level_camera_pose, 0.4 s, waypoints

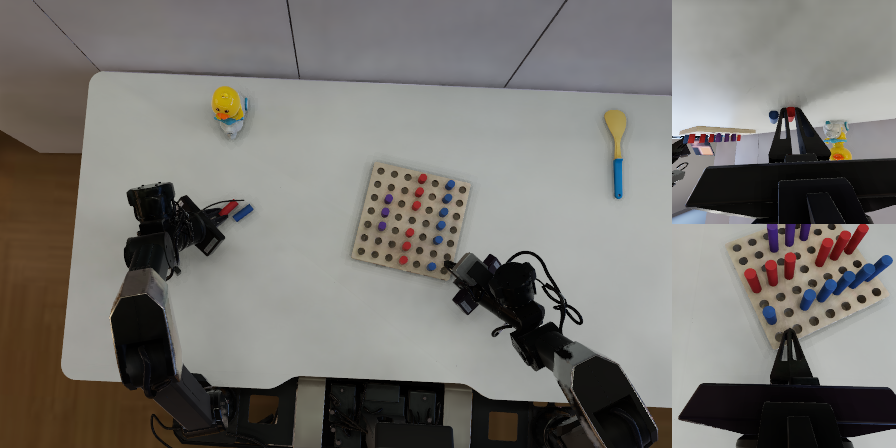R 210 1275 103, -58 64 50, 65 -1 76, 0. L -220 1289 201, 42 82 39, -68 0 74, 12. Camera 1302, 0 99 14, 100 0 0
R553819276442564550565499576000 L445822300542582539432500574012

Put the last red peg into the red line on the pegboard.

L446818300543582538434499575000
